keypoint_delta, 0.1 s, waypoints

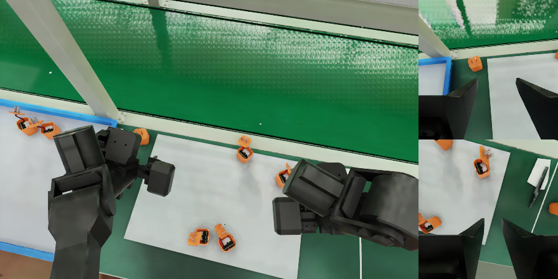R 205 559 78, 0 99 14, 100 -1 2, 25. L -147 568 204, 19 76 62, 96 0 -29, 57. Camera 681, 0 92 39, 100 0 0

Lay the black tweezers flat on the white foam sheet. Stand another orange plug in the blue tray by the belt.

R529503516497501493505501485 L533506497520497487517497506
